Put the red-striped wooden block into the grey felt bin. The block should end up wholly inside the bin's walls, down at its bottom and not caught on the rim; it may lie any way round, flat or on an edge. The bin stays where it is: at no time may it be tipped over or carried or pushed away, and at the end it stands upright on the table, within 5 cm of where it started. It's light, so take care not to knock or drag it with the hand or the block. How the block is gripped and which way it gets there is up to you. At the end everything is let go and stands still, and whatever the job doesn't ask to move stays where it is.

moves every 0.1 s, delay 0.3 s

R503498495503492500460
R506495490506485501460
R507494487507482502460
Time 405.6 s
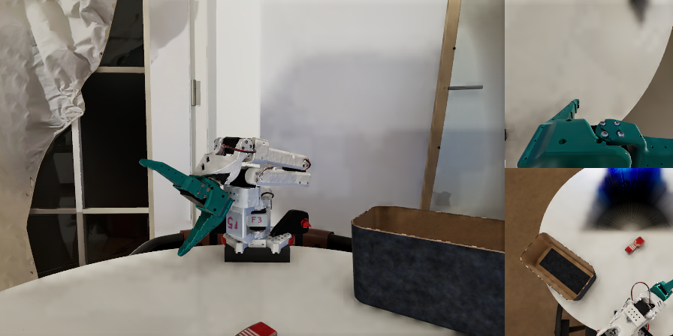C507 R476540363455579459565561546115

R506495487507482502473
R506495488507483502484
R507495488507482502493
R507496487506482502500
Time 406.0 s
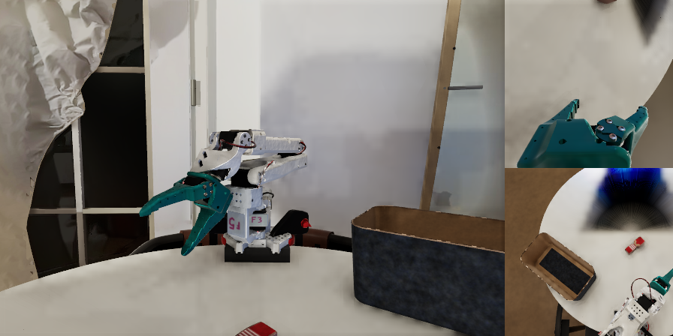C507 R479539359464584459552555566064

R507497487506482502500
R507497487506482502500
R507497487506482502500
R507498487506482502500
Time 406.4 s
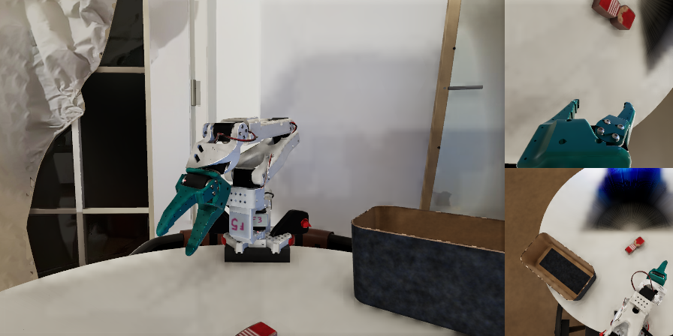C507 R482537354474588460532547582058

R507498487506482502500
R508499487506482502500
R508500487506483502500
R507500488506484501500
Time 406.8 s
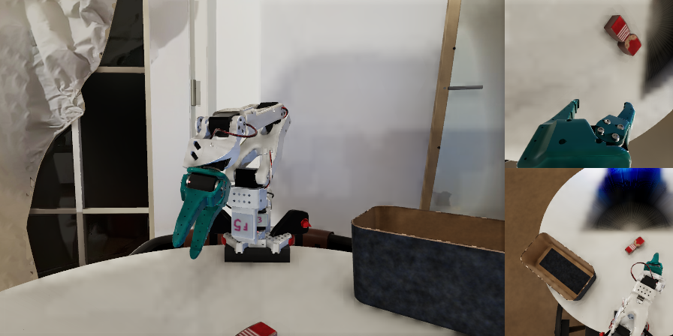C507 R485537349482591464508538592058

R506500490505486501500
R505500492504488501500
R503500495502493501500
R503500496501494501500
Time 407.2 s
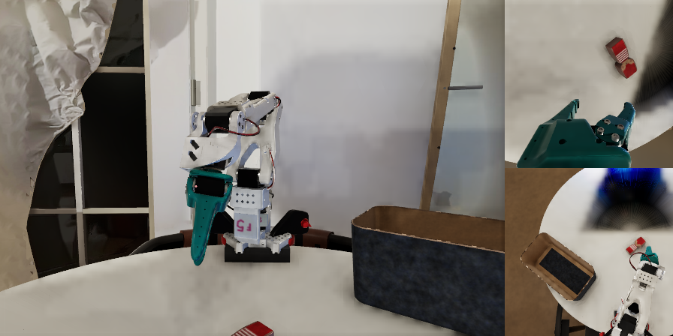C507 R488537344488594469486530594058

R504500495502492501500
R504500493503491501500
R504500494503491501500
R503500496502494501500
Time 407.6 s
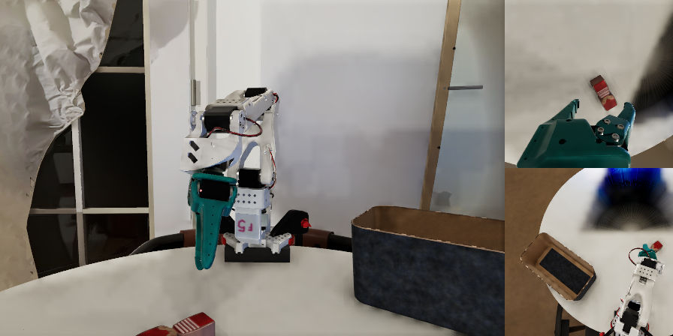C507 R489538342490595471476526594058

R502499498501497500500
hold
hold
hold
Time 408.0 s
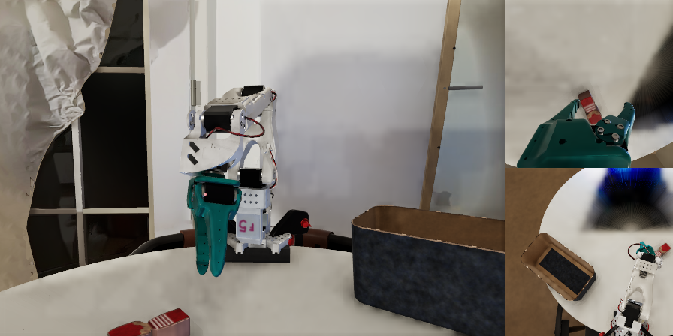C507 R490538341492596473469523592058

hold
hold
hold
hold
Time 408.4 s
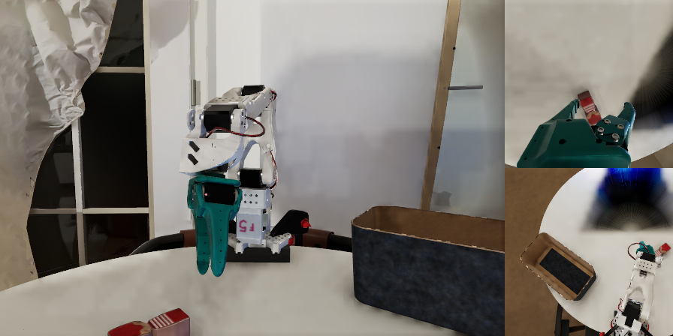C507 R490538341492596474468523592058

R490501496504493502500
R479502493507487504500
R476502492508486503500
R478502492507486502500
R478507492507488501500
R479510493507492499500
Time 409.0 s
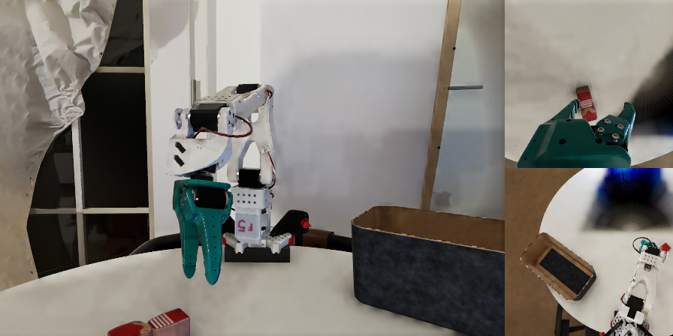C507 R485539338492598481450513586058

R485507496505495499500
R492508498
R496511500501501499500
R496512501
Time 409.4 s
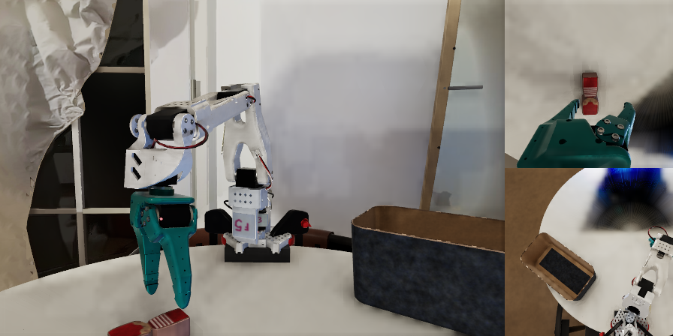C507 R478542335495599489437505577058

R496510501
R497508501501502499500
R497508501
R497508501
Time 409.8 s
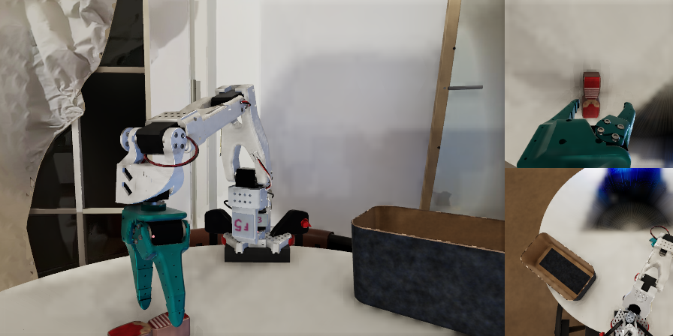C507 R477545334495599490437505577058

R496507500
R497505501
R498503502
R497501501
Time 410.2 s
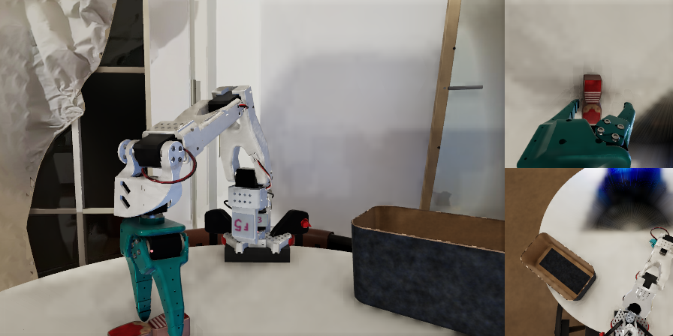C507 R477548334496600491437504577058

R497501501
R497501502
R498502502
hold
hold
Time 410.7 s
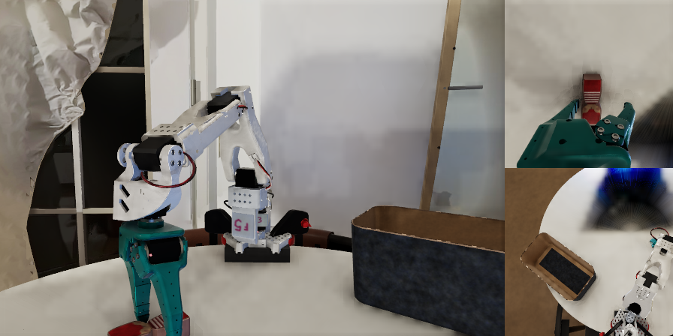C507 R477549334496600491437504578058

hold
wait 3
R499500500500500500460
R500500501501500500460
R500500500500500500460
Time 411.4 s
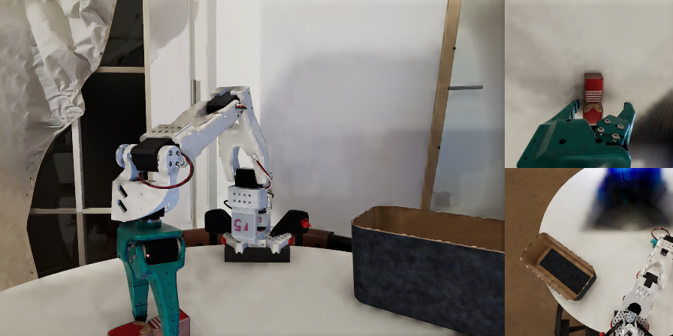C507 R477549334495599491437504578058

R500500500500500500473
R500499500500500500479
R500500500500500500479
R500500500500500500480
